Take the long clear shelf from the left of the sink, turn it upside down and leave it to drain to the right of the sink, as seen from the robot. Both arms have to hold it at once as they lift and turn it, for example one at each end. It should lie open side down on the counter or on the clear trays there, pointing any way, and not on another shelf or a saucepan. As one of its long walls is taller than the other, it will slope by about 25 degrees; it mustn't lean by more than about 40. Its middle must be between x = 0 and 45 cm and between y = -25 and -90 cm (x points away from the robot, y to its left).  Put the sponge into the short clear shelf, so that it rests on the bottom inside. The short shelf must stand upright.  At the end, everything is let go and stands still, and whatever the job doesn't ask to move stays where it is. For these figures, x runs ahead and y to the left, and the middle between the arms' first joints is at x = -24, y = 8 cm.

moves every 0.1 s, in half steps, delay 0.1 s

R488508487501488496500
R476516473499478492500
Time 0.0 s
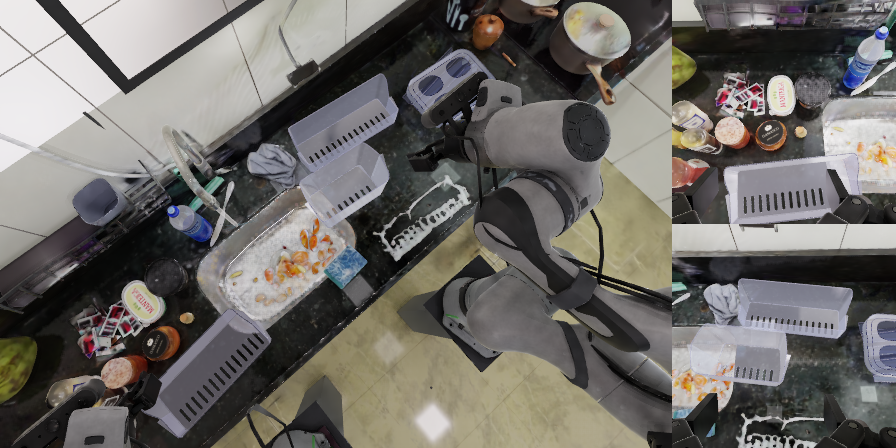C576 R544680337468587537576500565088e632637214 L406682220469588536577502564088e517637117

R457534452499458486500
R445552436499446480500
R438566425498436477500
R438576422500434476500
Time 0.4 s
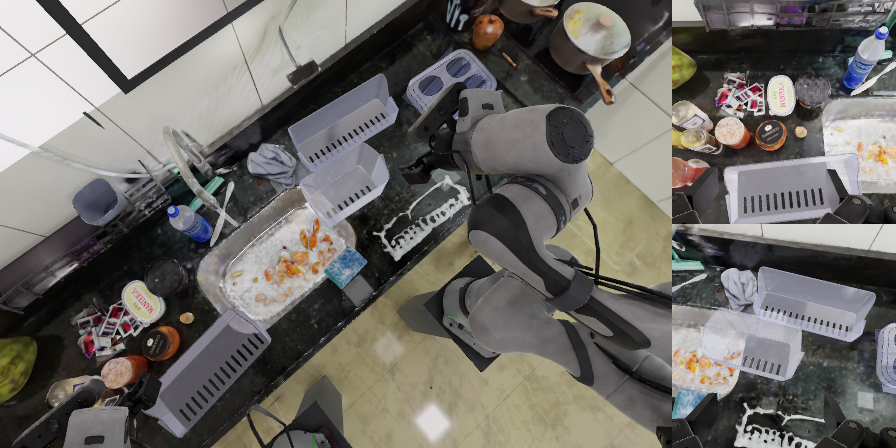C576 R537686330467590530560495580088e636636218 L406682220469588536577502564088e517637117

R441584422500432476500
R444590424501432474500
R447598427501432474500
R446602431503432476500
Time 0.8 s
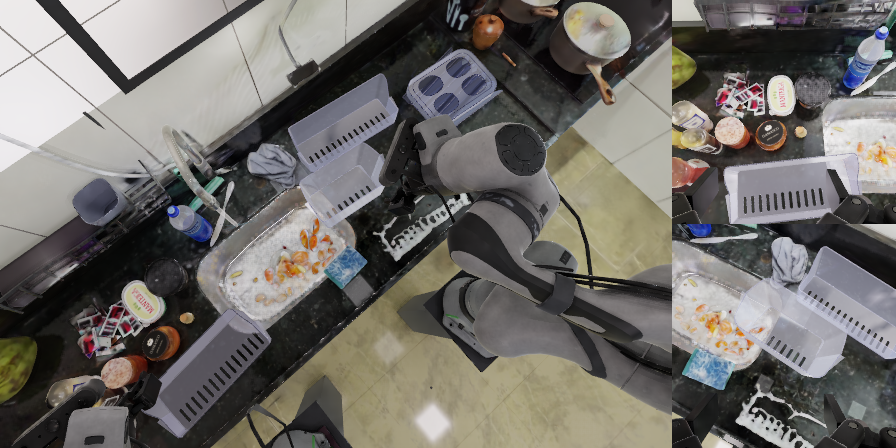C576 R529698318470594518530491595088e639632228 L406682220469588536577502564088e517637117

R446606434501432477500
R446610437503430479500
R446616440503430479500
R446622440501430477500
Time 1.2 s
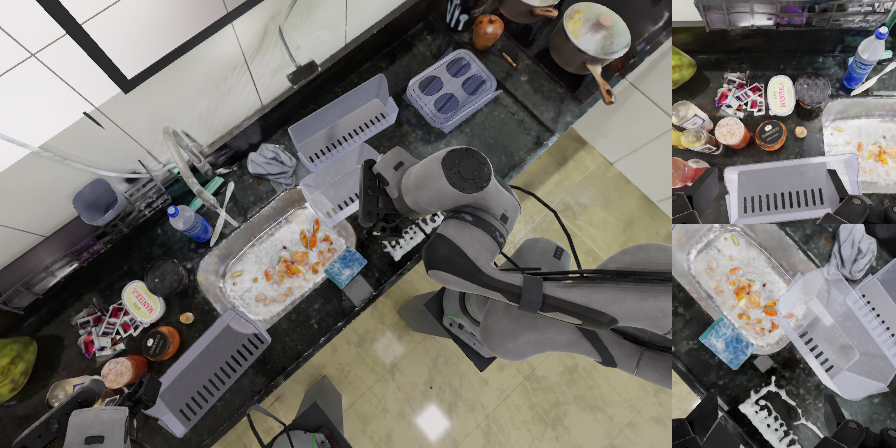C576 R521713307477597509496490599088e635625239 L406682220469588536577502564088e517637117

R449636440501432477500
R451646441501432477500
R452660442501432477500
R454668444500432476500
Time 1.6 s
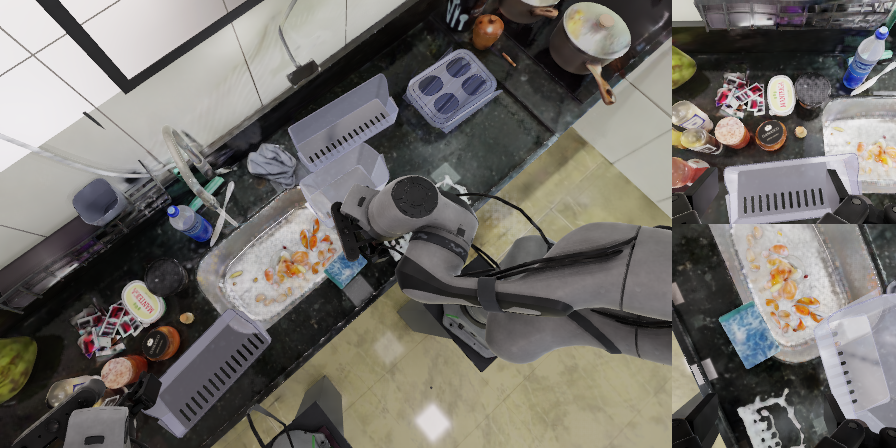C576 R514733297486599504462491592088e621615252 L406682220469588536577502564088e517637117

R458664450498438477500
R460656457499444480500
R464626471499454483500
R466602481501464487500
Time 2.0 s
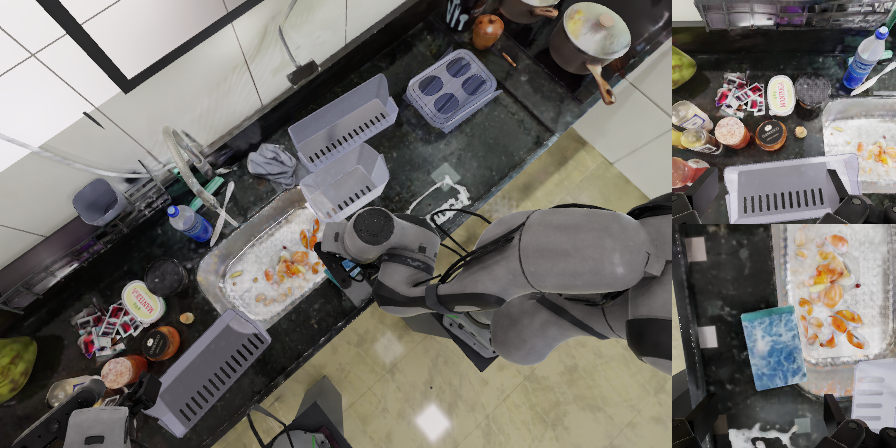C576 R511755288496600501437497578088e596610262 L406682220469588536577502564088e517637117

R471570491499476492500
R476546495500482497500
R480522498500490500500
R484506500499494502500
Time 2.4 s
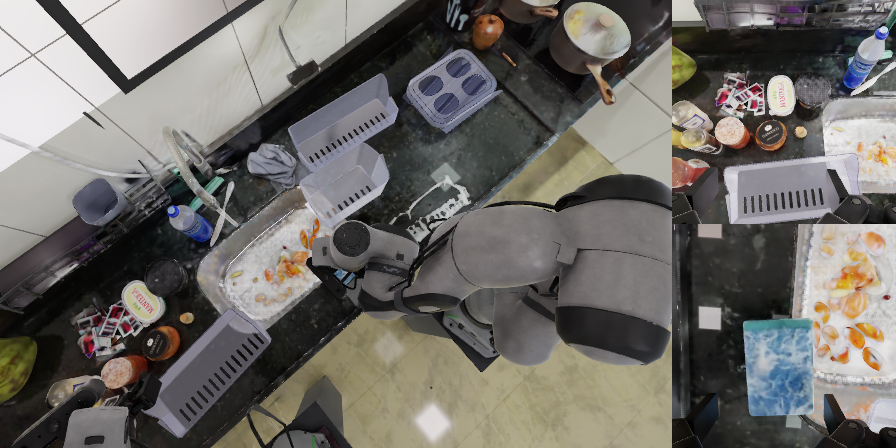C576 R508765287502600501429501571088e581610266 L406682220469588536577502564088e517637117

R487498499
R490494499
R493494499
R494496498
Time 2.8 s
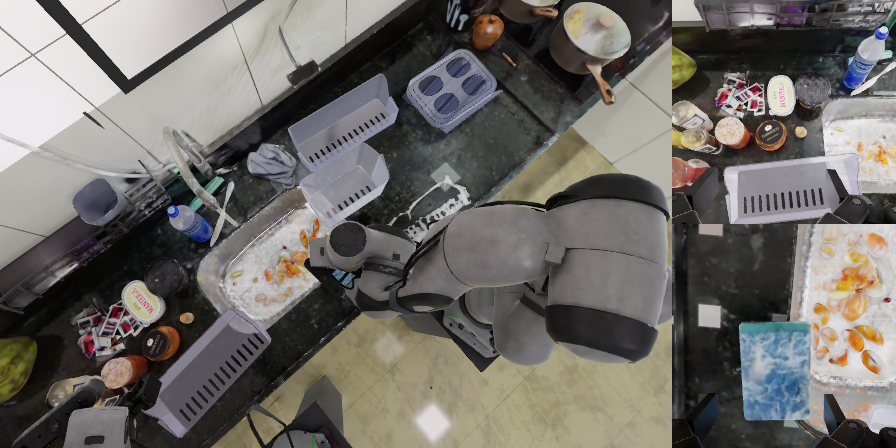C576 R508765287502600501429501570088e579611266 L406682220469588536577502564088e517637117

R496496499
R496496499
hold
hold
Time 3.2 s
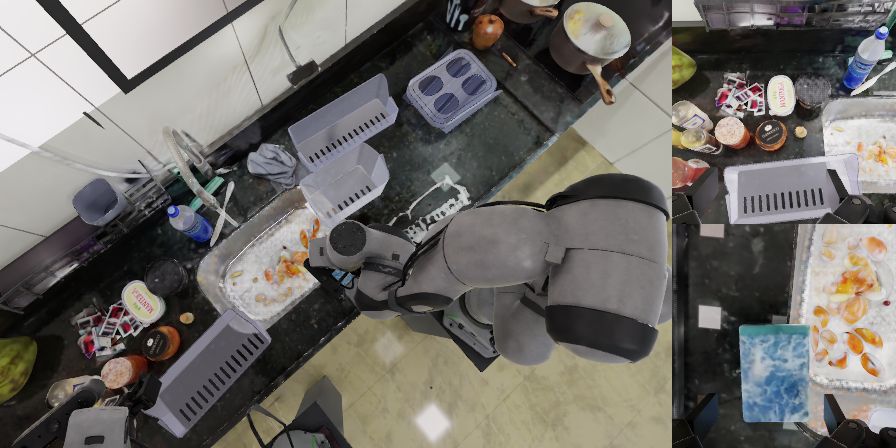C576 R507765287501600500428501570088e578611266 L406682220469588536577502564088e517637117

hold
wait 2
R500526497499498502500
R498554496500496500500
R501576498
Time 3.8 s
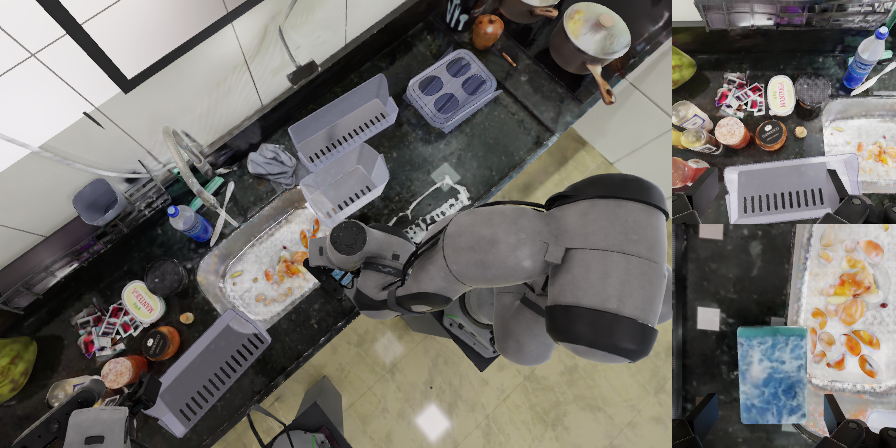C576 R506766287499600500428499569088e576611266 L406682220469588536577502564088e517637117

R506592500
R506586500
R504574498
R498554496
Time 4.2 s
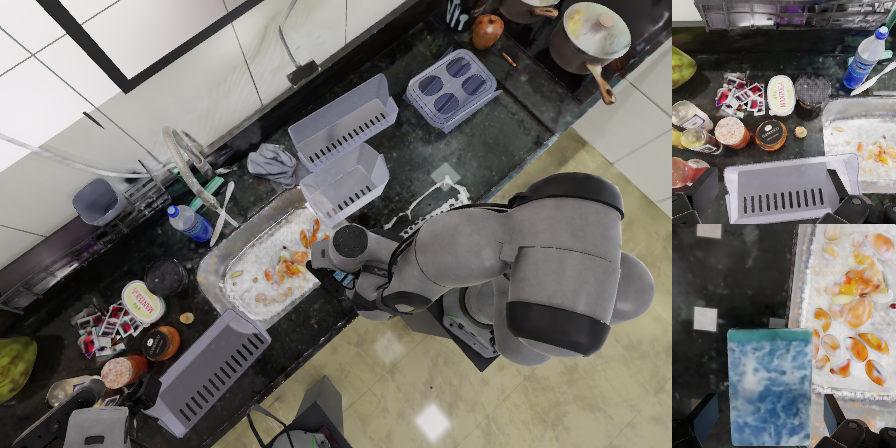C576 R507776287500600500427500569088e566614267 L406682220469588536577502564088e517637117

R494538495
R494524495
R494516495
R495510496
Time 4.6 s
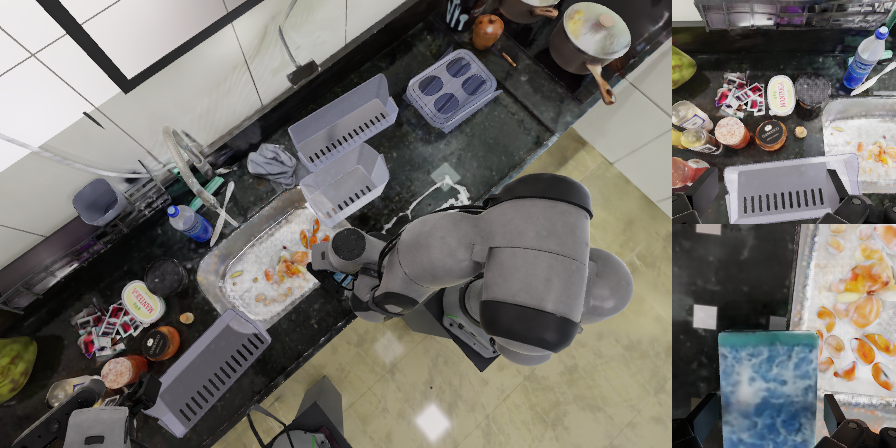C576 R507779287500600501427500569088e561616268 L406682220469588536577502564088e517637117

R497510495
R498510496
R498510496
R498510496
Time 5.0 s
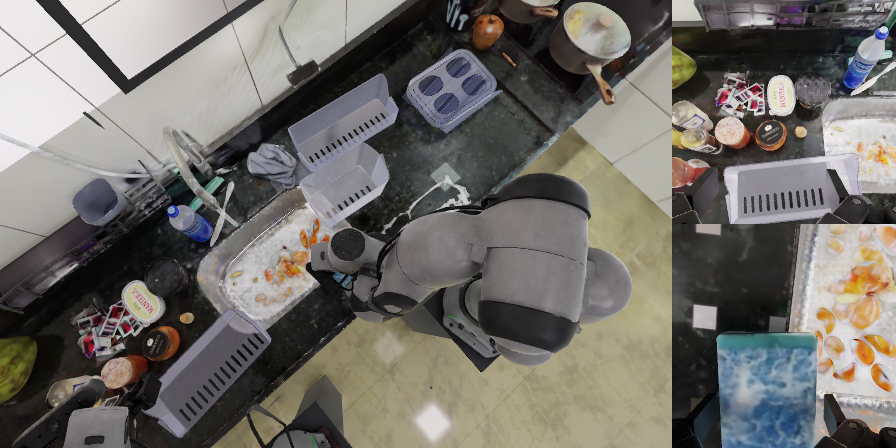C576 R507780287500600501427500568088e560616268 L406682220469588536577502564088e517637117

R498508499
R499504502
hold
hold
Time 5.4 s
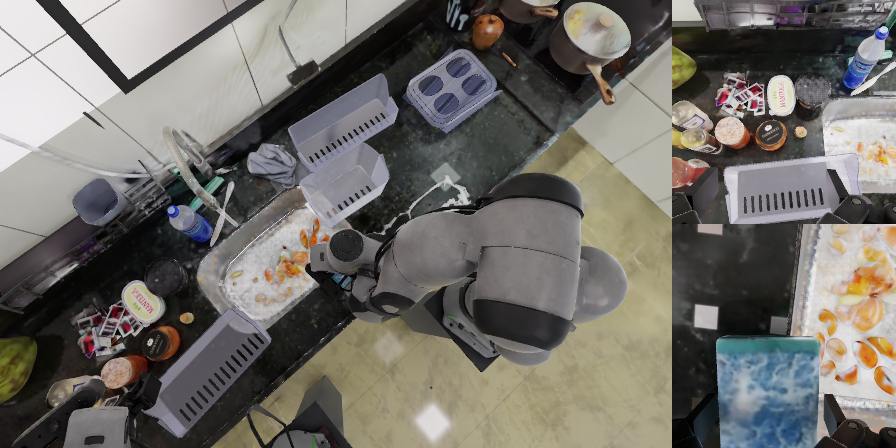C576 R506781287501600500427500568088e559617268 L406682220469588536577502564088e517637117

hold
hold
hold
R501498498499498502460
R501498498499498502460
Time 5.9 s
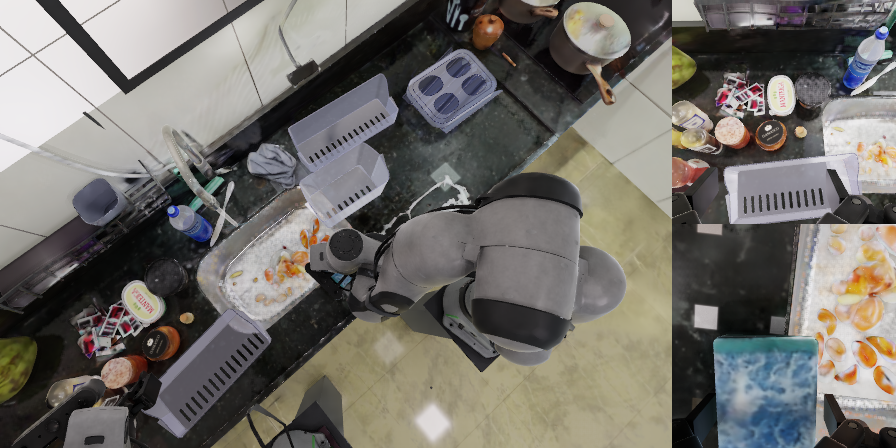C576 R506781287501600500427500568085e559617269 L406682220469588536577502564088e517637117

R503498500500500500460
R503498500502500501460
R503498500500500500460
R500500500
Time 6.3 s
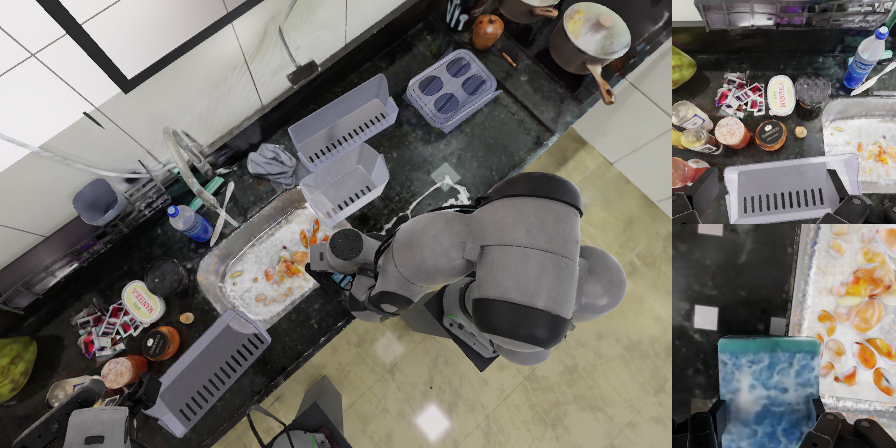C576 R506781287500600500427500568066e559617269 L406682220469588536577502564088e517637117

hold
R500500500500500500514
hold
R500484500500504500460
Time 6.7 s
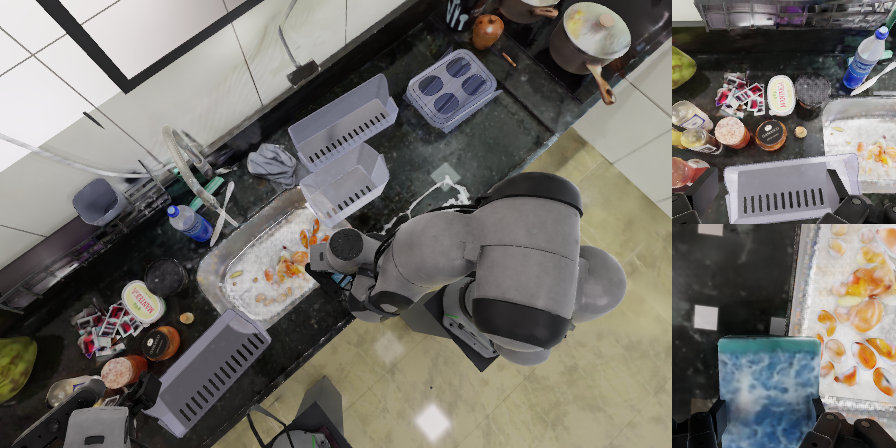C576 R506781287500600500427500568071e559617269 L406682220469588536577502564088e517637117

R500468500500508500460
R502430501500522500460
R504394501498534499460
R510364504500550497460
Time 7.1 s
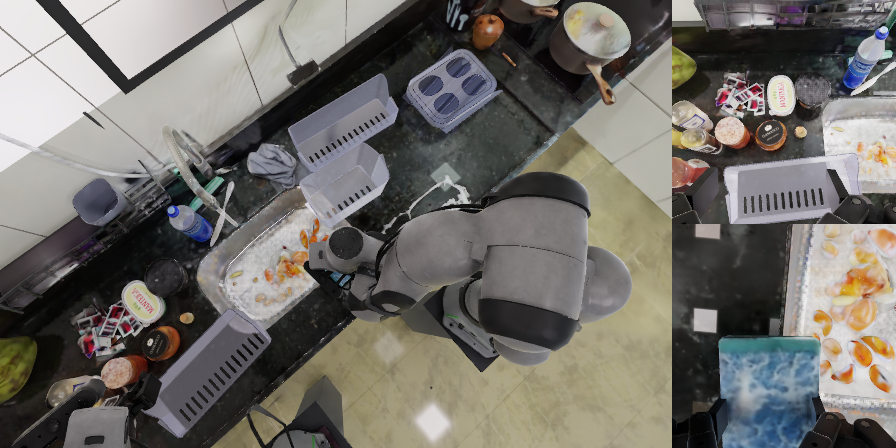C576 R505776287500600500431500573066e566615268 L406682220469588536577502564088e517637117

R513346503500560500460
R516352509502566501490
R522366517503570500490
R527390529501572498490
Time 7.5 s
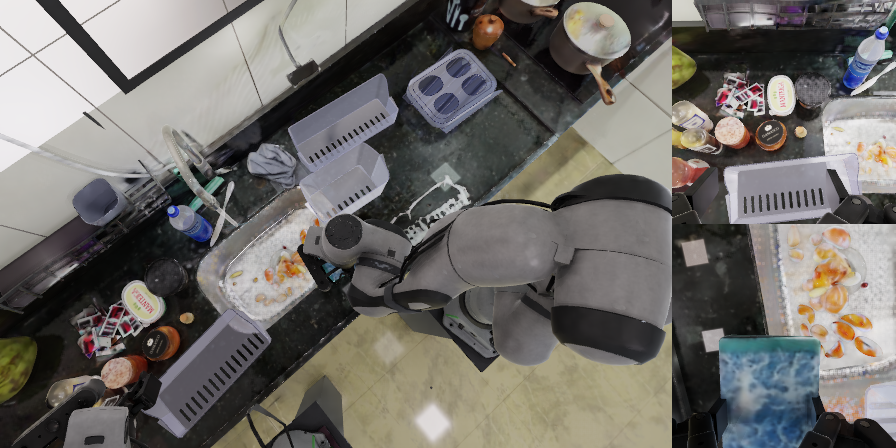C576 R504757289499600499456501590066e584610265 L406682220469588536577502564088e517637117

R528410535503574497490
R523426544503572497490
R518436550504572495490
R511446560502572494490
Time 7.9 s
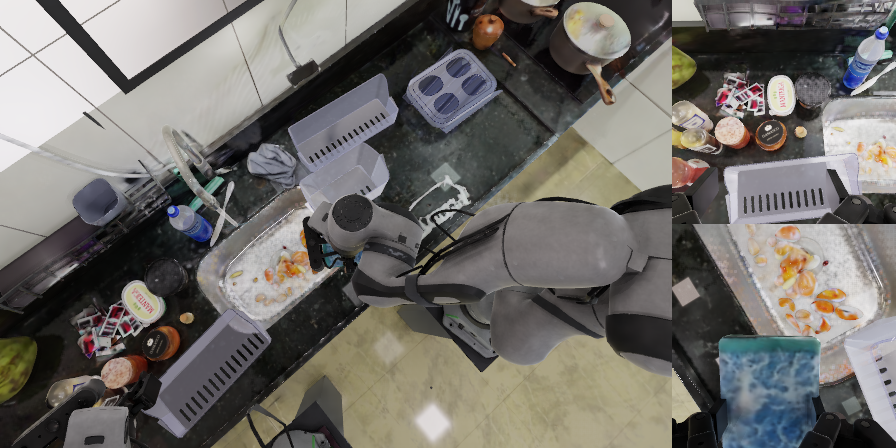C576 R506745294498600498490501599066e596609262 L406682220469588536577502564088e517637117

R509452569502574494490
R505462579502574494490
R504468586502574494490
R502478595501574493490
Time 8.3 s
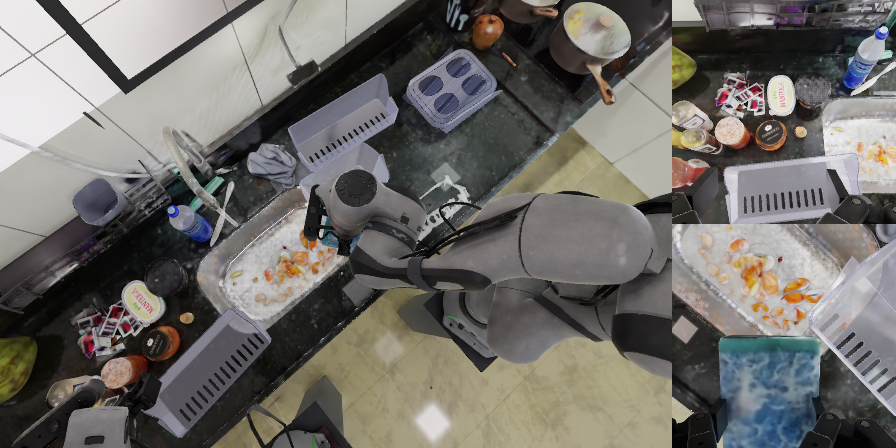C576 R506739305497600499525502597066e598609261 L406682220469588536577502564088e517637117

R500486603499574492490
R498498618499574492490
R496508629498574490490
R496518632498568490490
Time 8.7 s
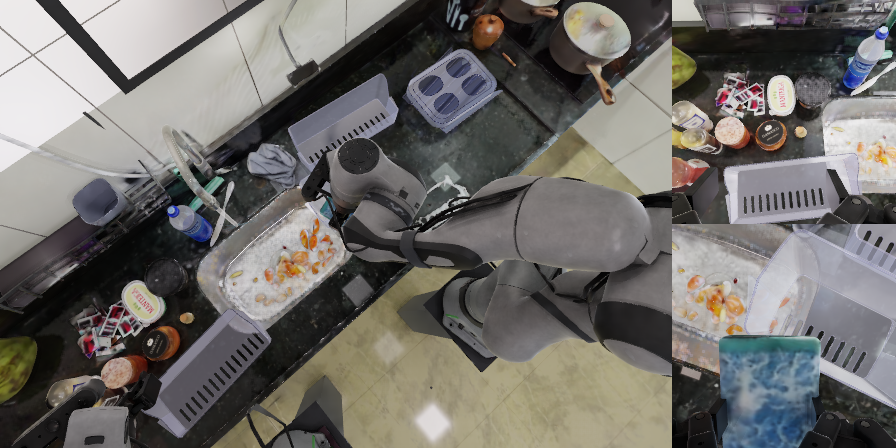C576 R505736321496600501557502582066e593609264 L406682220469588536577502564088e517637117

R496524632497564492490
R496526614497552492490
R494526595497544492490
R492522567497532495490
